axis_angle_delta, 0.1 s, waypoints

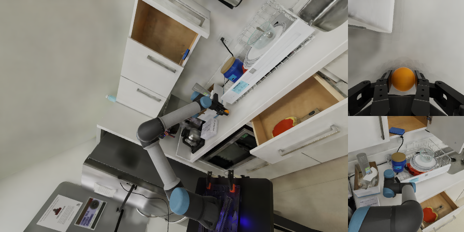R 684 14 25, 1 0 -100, -96 -28 -1, 38. Camera -5 -777 551, 49 86 -16, 30 -34 -89

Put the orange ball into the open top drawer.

position: -0.1 0.1 0.5; rotation: -0.08 0.09 -0.99 0.8; gripper: 3.8
